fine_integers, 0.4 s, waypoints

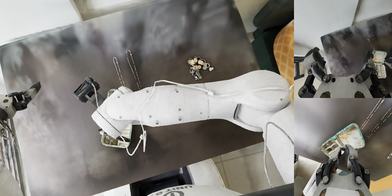R 341 93 98, 18 12 -98, 57 -82 0, 11. L 460 328 232, 78 -26 -57, -30 -95 2, 120. Camera 221 20 931, 16 -4 -99, -24 -97 0
34102,9255,9764,-29272,-9119,-3159,1137,45956,32805,23181,26176,-3917,13734,12020

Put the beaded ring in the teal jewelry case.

29983,13641,5405,-29238,-9246,-3037,18,45956,32805,23181,26176,-3917,13734,12020
